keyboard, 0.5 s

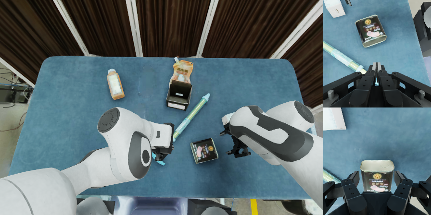R 259 764 145, -34 94 -7, 23 1 -97, 65. L 24 710 121, 48 88 -5, -13 1 -99, 1. Camera 871, -1 93 37, 100 1 0

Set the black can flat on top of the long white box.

L> d40 f22 s10 k1 e1 l4 x1
